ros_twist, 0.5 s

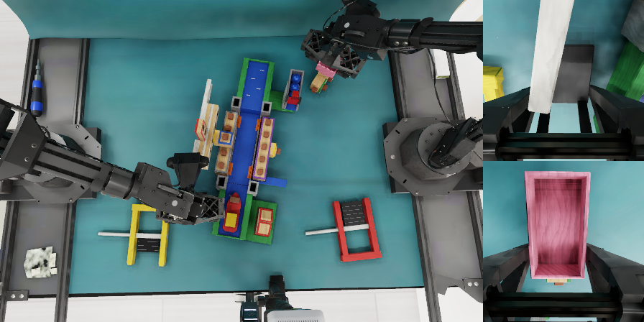R 245 -232 64, 20 -16 -97, -56 -83 2, 52. L -129 121 26, -1 0 -100, 2 -100 0, 51. Camera -164 7 800, 21 0 -98, -2 -100 0

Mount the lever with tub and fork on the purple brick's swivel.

right_twist: {linear: {x: 0.017, y: 0.019, z: 0.229}, angular: {x: -0.01, y: -0.02, z: -0.02}}
right_gripper: {position: 0.036}
left_twist: {linear: {x: 0.000, y: 0.000, z: 0.000}, angular: {x: 0.00, y: 0.00, z: 0.00}}
left_gripper: {position: 0.036}
